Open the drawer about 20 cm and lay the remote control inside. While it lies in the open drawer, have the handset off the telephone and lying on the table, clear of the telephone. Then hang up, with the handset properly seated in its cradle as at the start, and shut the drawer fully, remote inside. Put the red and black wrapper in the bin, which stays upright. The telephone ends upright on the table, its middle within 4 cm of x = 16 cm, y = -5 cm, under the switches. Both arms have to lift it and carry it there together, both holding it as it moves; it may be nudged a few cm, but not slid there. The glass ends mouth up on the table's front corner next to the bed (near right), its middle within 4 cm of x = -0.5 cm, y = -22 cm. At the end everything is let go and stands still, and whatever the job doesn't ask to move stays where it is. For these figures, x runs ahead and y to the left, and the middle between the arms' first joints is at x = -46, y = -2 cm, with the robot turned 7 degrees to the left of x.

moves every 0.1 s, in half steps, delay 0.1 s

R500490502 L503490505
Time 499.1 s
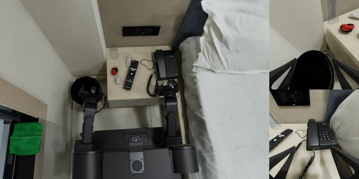C572 R558773358493534594600502507099e577801250 L443790351492537593595532495099e429797234

R502482502 L504480509
R494458517500504500477 L515454524
R489440532500506500477 L525432536503500497500
R475432550502506500489 L542428542502500492477
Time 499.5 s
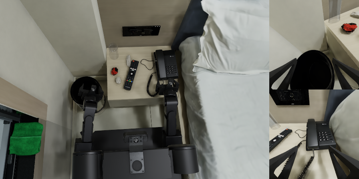C572 R559770359495537593600501505081e576800254 L443787353491541591595532495099e430797238

R465442556500504502500 L551442540498498489477
R465460556495504503500 L552460534496498489488
R467468558494506501500 L556474533492496488500
R464468560494506501500 L559488531489494485500
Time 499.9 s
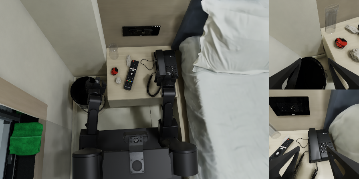C572 R555759369500537593600501500076e570797272 L452778359491545589597526497075e437798252

R462468563492504500500e479464587 L568496533487494483500
R463468564492506500500e485460587 L568502533485492482500
R467468564493506496500 L566502535483492482500
R469474559492506498500 L563502532485494484500
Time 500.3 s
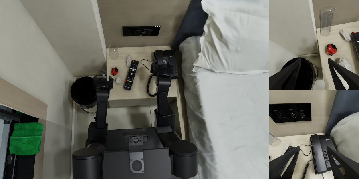C572 R549751380504541591600501495076e565791287 L464778365491555583599514501075e449798263

R471484541 L544500524492498490500e516488540
R473490531e496474538 L535502518492498492500e501488533
R481492529494502499500e504474536 L527504516491498494500
R483488531495502497500 L523500517493498494500
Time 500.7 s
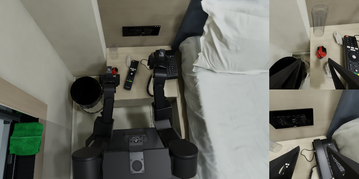C572 R544747388506544590600502493076e562785296 L472778369493562578600506503075e456796270

R494484527 L528500514495498495500
R494494519497504497500 L522500513497498495500e492488525
R494498517 L518500510495498495500e482488525
R491496512e513484517 L508498508
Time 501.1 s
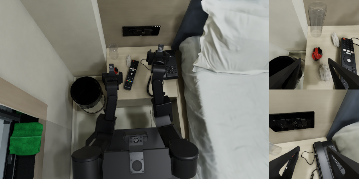C572 R544745392508545589600501491076e562781301 L478778370495565576600502505075e458794274

R488494510e513484517 L500500508
R489494512498500498500 L503502507498498500500
R502494517 L508502508497498497500e485488521
R501494515 L510496510e481488522
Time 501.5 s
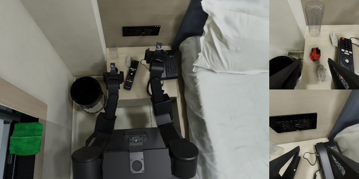C572 R541744394507546589600502491076e562779304 L479779371495567574600500506075e457793276

R502498509 L507496508
R501502504e511492506 L493502505
R502502502e511494506 L491504502
R503500505 L491504502
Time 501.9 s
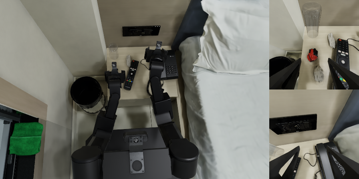C572 R541743395507546588600502490076e562778305 L481778372496566575600500506075e456792279

R507500504 L491502502
R505500503 L491502502
L493502503
hold
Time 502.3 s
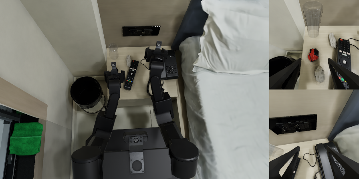C572 R541743395508546588600501490076e563778305 L480778372495567574600500506075e456792279

hold
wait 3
L500504502498496500500
L499510506496492499500
L501522515496482499500
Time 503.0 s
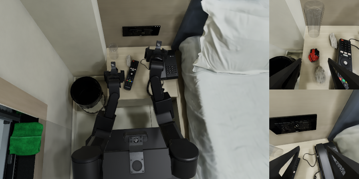C572 R541743395508546588600501490076e563778306 L479779373494567574600500508075e455792279

L504532519494476499500e524492520
L516544520491480496500e522490521
L509544523493484503500
L507540516495490503500
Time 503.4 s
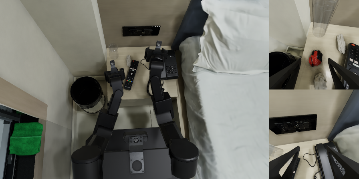C572 R541743395508546588600501490076e563778306 L477785376484570570597499523075e458790282

L514538509496496499500
L509524504e490496506
L510520500e482496506
L503506503501504504460
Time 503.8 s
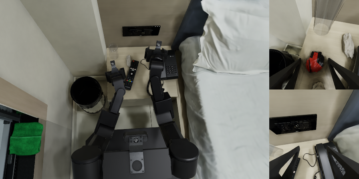C572 R541743395508546588600501490076e563778306 L478792378482571568596499527075e459790283

L502500502500502502460
L502500500500500500460
L502498500500500500476
L502500498500500500477
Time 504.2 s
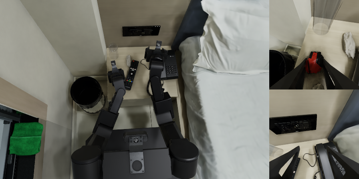C572 R541743395508546588600501490076e563778306 L478792379481571568596500527042e457789284

L502500500502500500478
L502500498500500500478
L502490498502500500490
L502476498505500503490
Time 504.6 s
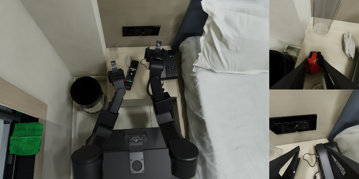C572 R541743395508546588600501490076e563778306 L478792379481571568596500527041e457789284

L497452495515500505490
L493430492521500505490
L471436475523500505490e454504486
L450456456523498505490e438512466
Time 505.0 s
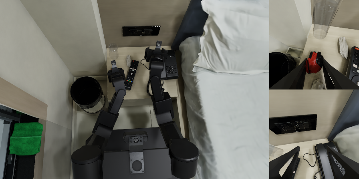C572 R541743395508546588600501490076e563778306 L478784378479565573596500527041e456790283

L457478462515500505490
L467500456508500502490
L463498453510500500490
L448500446512498503490
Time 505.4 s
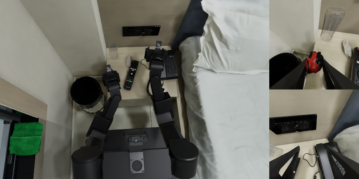C572 R541743395508546588600501490076e563778306 L469780371476556579596501528041e447791278

L460508456508498502490
L470500467508498500490
L474496470506500499490
L468500468506498499490
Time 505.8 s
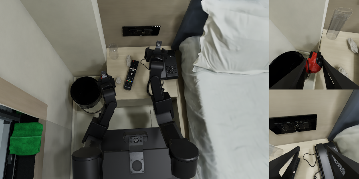C572 R541743395508546588600501490076e563778306 L463781364475552582596501529041e441794269

L472502471
L481502475
L484498480504500499490
L487498487
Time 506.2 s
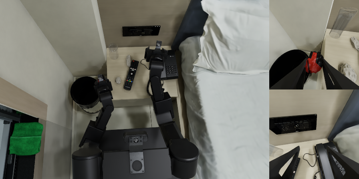C572 R541743395508546588600501490076e563778306 L458781360474549583596501529041e437795264

L489502485
L489502485502500500490
L485500482
L485502482
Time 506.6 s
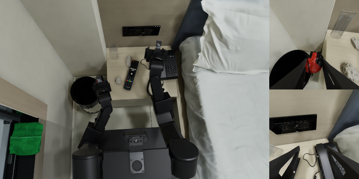C572 R541743395508546588600501490076e563778306 L456781359474548584596501530041e436795262

L490500488
L493498492e505506487
L497498493e507506487
L500500492
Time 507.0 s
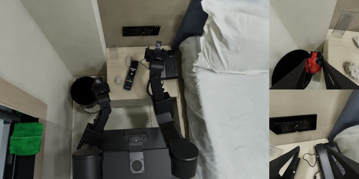C572 R541743395508546588600501490076e563778306 L454782358473548584596502530041e434795260

L506498493
L506498493
L505498495
hold
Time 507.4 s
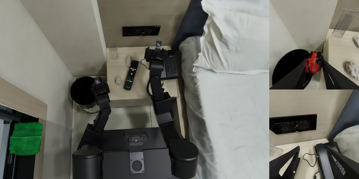C572 R541743395508546588600501490076e563778306 L454782357474548584596501530041e435796260

hold
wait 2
L498498502503500503490e502502498
L492490507507500508490e502500498
L488480510507500514490e502500500
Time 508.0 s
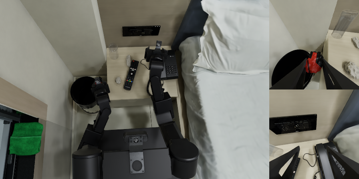C572 R541743395508546588600501490076e563778306 L454781357473546585596501529041e435796259

L484468517512502521490e502500502
L481458522514504528490e501498504
L478452526517504534490e499498506
L477448528518504541490e499498506
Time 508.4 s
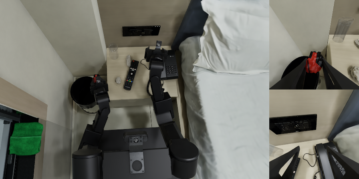C572 R541743395508546588600501490076e563778306 L451774360469533589595516528041e436796259

L479450528515506544490e501498506
L481452533512506548490e500498508
L482452533511508552490e502498511
L486460536507510553490e500498510
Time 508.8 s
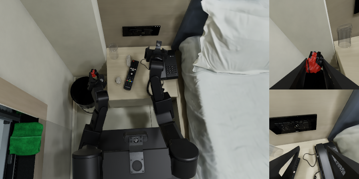C572 R541743395508546588600501490076e563778306 L448763364466511594586545525041e436796258

L484472533502510554490e500498508
L488486534497512553490e500498510
L486502534491512551490e502498511
L482516533485512550490e502498511
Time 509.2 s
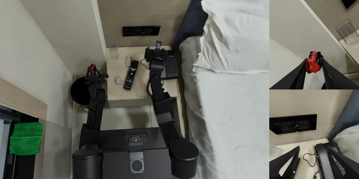C572 R541743395508546588600501490076e563778306 L447758370474498597562576518041e436796259

L475530529480510545490e502498511
L470542526474510541490e502498511
L463556520469508536490e502498511
L456562513465506529490e502498511
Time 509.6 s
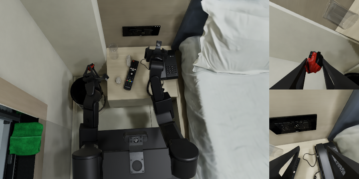C572 R541743395508546588600501490076e563778306 L443766374483507598533594499041e436796259

L452568504462506524490e502498511
L447568497463504519490e504498511
L447570488462500512490e504498509
L449568483462498506490e502498511
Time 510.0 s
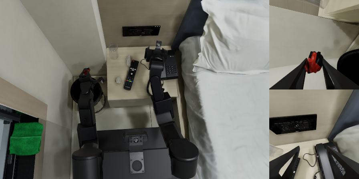C572 R541743395508546588600501490076e563778306 L434781372483532593515594471041e437796260

L452560477465498502490e502498511
L452552475469496501490e502498511
L462546475472494498490e502498509
L470540477477494495490e502498509
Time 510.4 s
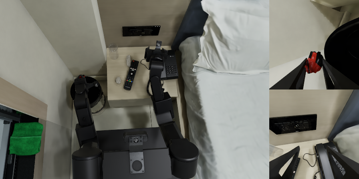C572 R541743395508546588600501490076e563778306 L424794365480554582513584448041e437796260

L477528483482496496490e502498509
L483522486486496497490e500498508
L493512496493498496490e500498508
L497504503e500498508
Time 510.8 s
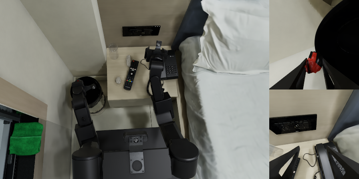C572 R541743395508546588600501490076e563778306 L420800361478564574517577439041e437796260

L498500508
L498500508
L498500508
L499500504
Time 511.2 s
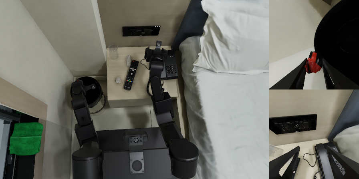C572 R541743395508546588600501490076e563778306 L419800361479564574517577438041e437796261

hold
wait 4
L500508500496500499490
L500518498492500498490
L501544494482500496490
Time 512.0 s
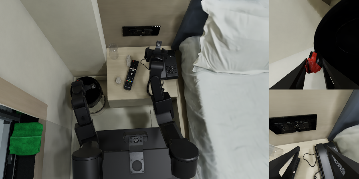C572 R541743395508546588600501490076e563778306 L419801361479566572518575437041e437796262

L502566490473502492490
L502580490469502491490
L500578490469500493490
L498566491474500496490
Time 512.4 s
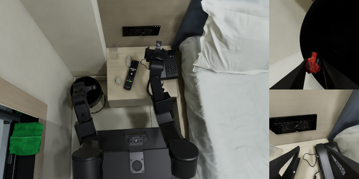C572 R541743395508546588600501490076e563778306 L421814359484579560522562425041e437795264

L494566490474500496490
L494572489470502496490
L492570490472502496490
L490570488472500496490
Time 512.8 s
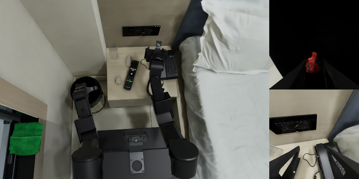C572 R541743395508546588600501490076e563778306 L422827358488589545524546415041e436793268

L492574482471500494490
L492570482472500496490
L491572477472500496490
L491574474468500495490
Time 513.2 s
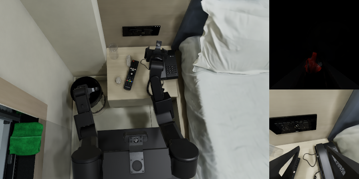C572 R541743395508546588600501490076e563778306 L423840355493596528526529408041e435791273

L491560476474500496490
L488546479480500498490
L488544479482500498490
L485528484487500501528
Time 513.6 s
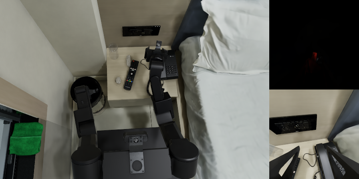C572 R541743395508546588600501490076e563778306 L424851352498599514527514405041e434788278

L484510490493500503528
L483500494499500504523
L482498498499500504505
L482498498
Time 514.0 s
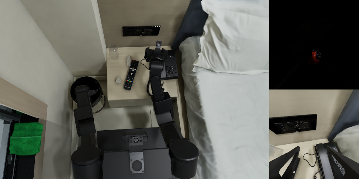C572 R541743395508546588600501490076e563778306 L425854351499600510527510404067e433787280

L482498498
L486498497
L493490503503500503500
L497482505508500502500
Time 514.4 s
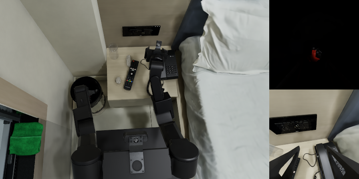C572 R541743395508546588600501490076e563778306 L423854351497600509527510404067e432787280

L495454515520500504500
L494436519529500508500
L496416520537500510500
L499402524541500509500
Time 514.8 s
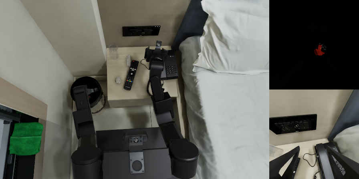C572 R541743395508546588600501490076e563778306 L421844354492597522525523406067e433789276

L505392524545500510500
L511392515545500508500
L516400503543502508500
L515406495543502509500
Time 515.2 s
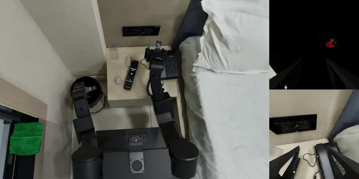C572 R541743395508546588600501490076e563778306 L419825358485587548522550416067e435793267

L516408491543500508500
L519412486541500507500
L518414482539500507500
L517416479539502507500
